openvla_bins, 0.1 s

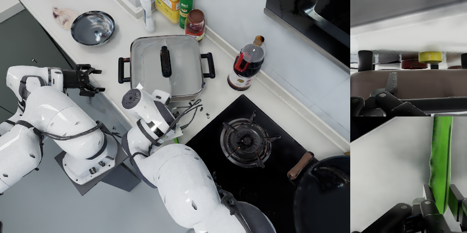R -17 38 1005, 32 27 91, -90 38 21, 21. L -316 -157 1046, 84 -4 54, -27 -90 35, 87. Camera 979, 0 -36 -93

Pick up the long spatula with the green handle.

128 127 129 128 128 130 116 128 128 128 128 128 128 254
